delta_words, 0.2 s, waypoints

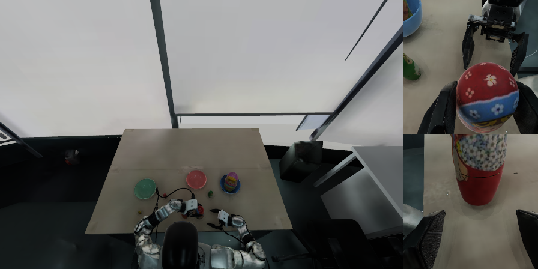R 68 1036 254, -93 27 25, 26 2 97, 68. L 13 970 272, 86 51 2, 3 -1 -100, 45. Camera 1077, 1 76 65, 100 -2 0

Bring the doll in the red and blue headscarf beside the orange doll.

R down 1 tipaway 0 open 1 L right 3 up 1 tipaway 0 close 11
